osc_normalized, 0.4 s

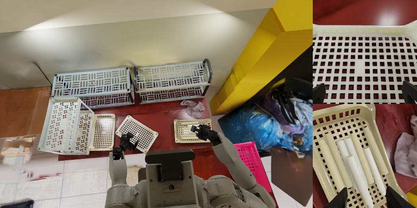R 373 -266 193, 45 27 -85, 85 -41 32, 42. L 375 212 103, 59 -45 -67, -60 -80 0, 87. Camera 80 45 1431, 39 -2 -92, -8 -100 -1

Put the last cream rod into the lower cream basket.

done
